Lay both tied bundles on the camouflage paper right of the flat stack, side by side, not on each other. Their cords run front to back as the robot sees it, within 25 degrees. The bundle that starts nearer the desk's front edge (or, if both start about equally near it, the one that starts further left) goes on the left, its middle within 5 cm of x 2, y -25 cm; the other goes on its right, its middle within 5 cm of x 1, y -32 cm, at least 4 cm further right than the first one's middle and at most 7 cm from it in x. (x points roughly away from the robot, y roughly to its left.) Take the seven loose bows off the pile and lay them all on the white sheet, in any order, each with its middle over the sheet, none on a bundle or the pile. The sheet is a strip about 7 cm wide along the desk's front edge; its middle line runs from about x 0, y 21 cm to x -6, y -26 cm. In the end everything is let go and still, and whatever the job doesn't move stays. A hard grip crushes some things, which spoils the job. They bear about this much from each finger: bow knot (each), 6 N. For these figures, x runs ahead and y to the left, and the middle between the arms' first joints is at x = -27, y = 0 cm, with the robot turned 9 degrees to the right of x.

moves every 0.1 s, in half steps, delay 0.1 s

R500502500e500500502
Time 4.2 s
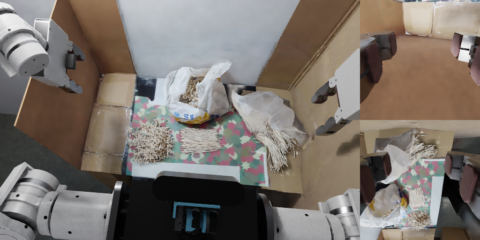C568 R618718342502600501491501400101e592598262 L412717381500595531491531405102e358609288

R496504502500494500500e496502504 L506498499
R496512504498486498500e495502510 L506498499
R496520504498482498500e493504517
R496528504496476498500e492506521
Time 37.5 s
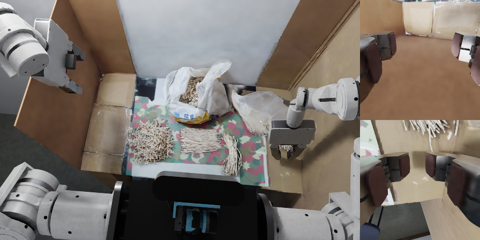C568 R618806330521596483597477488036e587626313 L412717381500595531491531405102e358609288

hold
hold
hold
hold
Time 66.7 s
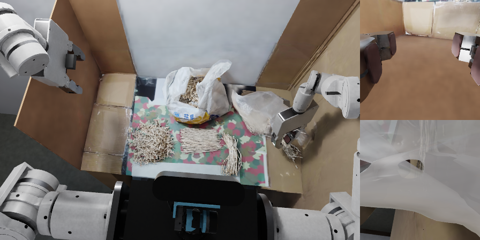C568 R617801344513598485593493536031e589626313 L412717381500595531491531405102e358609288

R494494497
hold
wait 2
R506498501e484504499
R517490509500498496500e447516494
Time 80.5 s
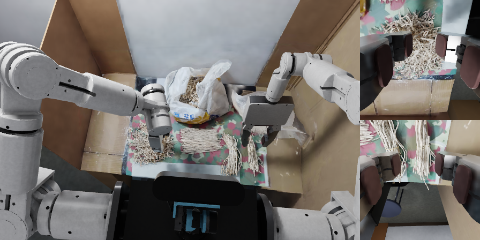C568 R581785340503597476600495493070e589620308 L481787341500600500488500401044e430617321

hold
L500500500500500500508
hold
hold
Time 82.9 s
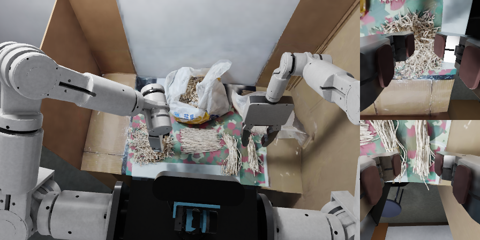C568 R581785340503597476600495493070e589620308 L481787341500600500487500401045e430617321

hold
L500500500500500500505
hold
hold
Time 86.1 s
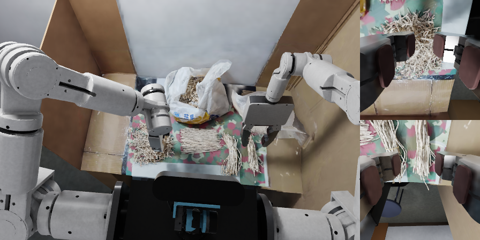C568 R581785340503597476600495493070e589620308 L481787341500600500488500401045e430618321

L498500504500500500505
L499510506
L497520508500500500507
L496540504
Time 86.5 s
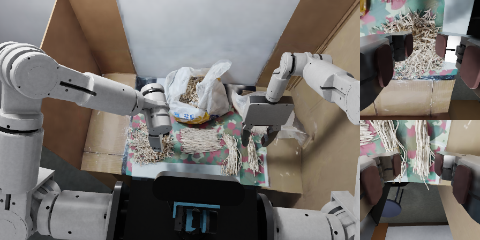C568 R581785340503597476600495493070e589620308 L481790343500600500488500401043e432620323

L498554500
L496542498498500502509
L498526498
L500512500
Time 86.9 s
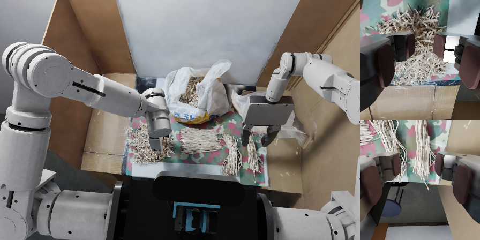C568 R581785340503597476600495493069e589620308 L481798343499600499488499401045e435623325

L498504500
L500502500500500500495
hold
hold
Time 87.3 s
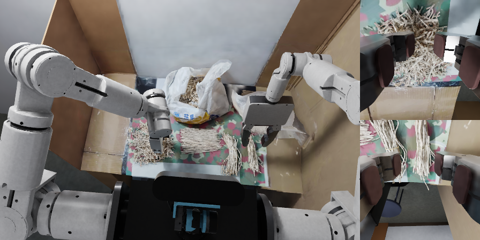C568 R581785340503597476600495493070e589620308 L481798343499600499488499401039e435623325

hold
L500498500500500500496
L500498500500500500495
L500500500500500500508
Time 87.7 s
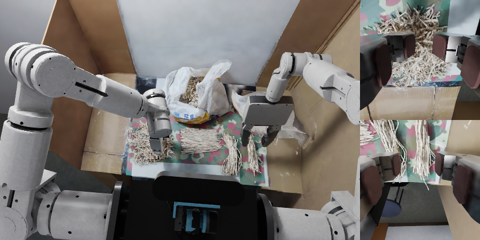C568 R581785340503597476600495493069e589620308 L481798343499600499488499401037e435623325

hold
L500500500500500500505
L500500500500500500508
hold
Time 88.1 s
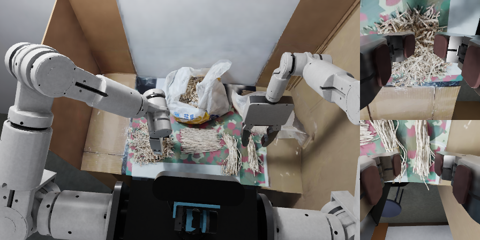C568 R581785340503597476600495493070e589620308 L481798343499600499488499401030e435623325

hold
L500500500500500500506
hold
L500500500500500500505
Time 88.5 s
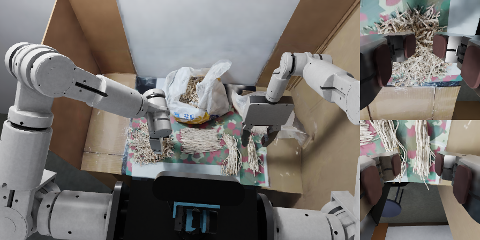C568 R581785340503597476600495493069e589620308 L481798343499600499488499401031e435623325

hold
L500500500500500500505
L500500500500500500505
hold
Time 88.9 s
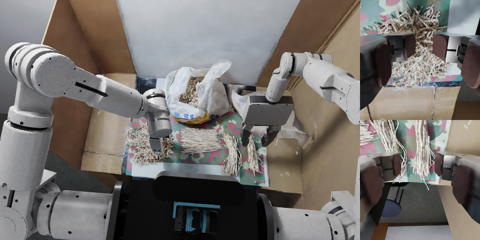C568 R581785340503597476600495493070e589620308 L481798343499600499488499401030e435623325

hold
L500500500500500500505
L500500500500500500505
hold
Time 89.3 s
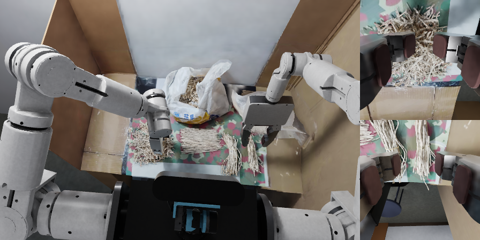C568 R581785340503597476600495493069e589620308 L481798343499600499488499401031e435623325

hold
hold
hold
hold
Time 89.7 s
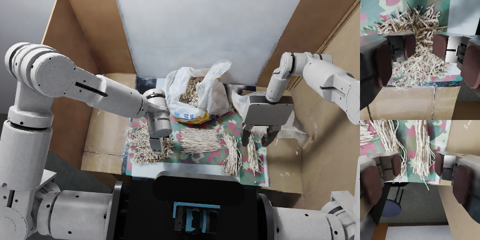C568 R581785340503597476600495493070e589620308 L481798343499600499488499401031e435623325

hold
hold
hold
hold
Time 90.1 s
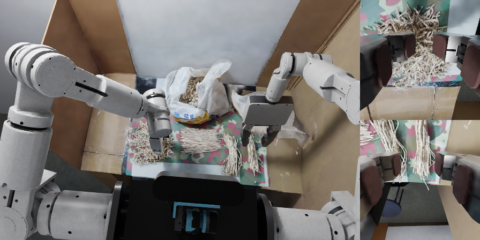C568 R581785340503597476600495493070e589620308 L481798343499600499488499401031e435623325

hold
hold
hold
hold
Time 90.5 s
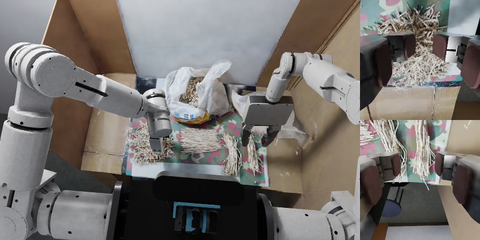C568 R581785340503597476600495493069e589620308 L481798343499600499488499401031e435623325

hold
hold
hold
hold
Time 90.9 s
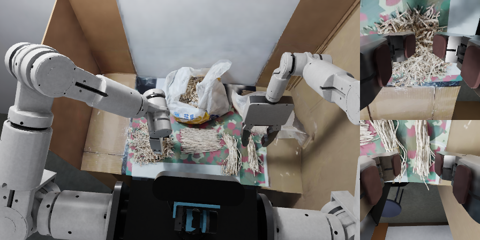C568 R581785340503597476600495493069e589620308 L481798343499600499488499401031e435623325

hold
hold
hold
hold
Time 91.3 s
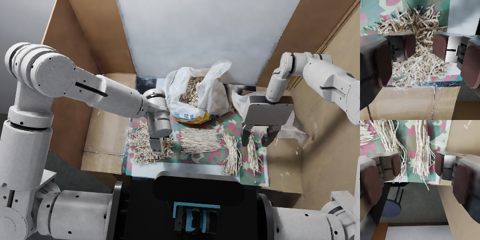C568 R581785340503597476600495493070e589620308 L481798343499600499488499401031e435623325

hold
hold
hold
hold
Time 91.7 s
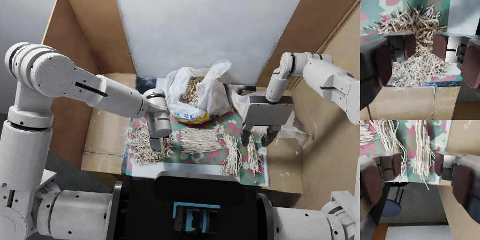C568 R581785340503597476600495493070e589620308 L481798343499600499488499401031e435623325

hold
hold
hold
hold
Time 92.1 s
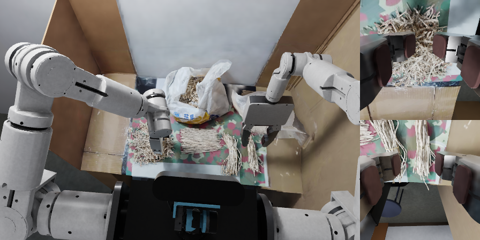C568 R581785340503597476600495493069e589620308 L481798343499600499488499401031e435623325

hold
hold
hold
hold
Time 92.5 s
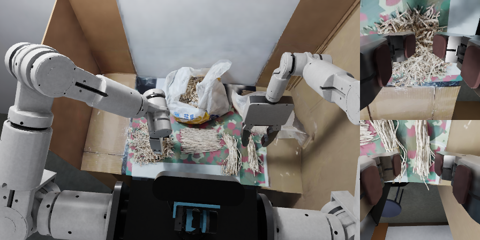C568 R581785340503597476600495493070e589620308 L481798343499600499488499401031e435623325

hold
hold
hold
hold
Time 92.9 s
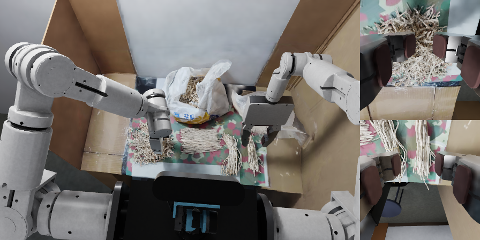C568 R581785340503597476600495493069e589620308 L481798343499600499488499401031e435623325

hold
hold
hold
hold
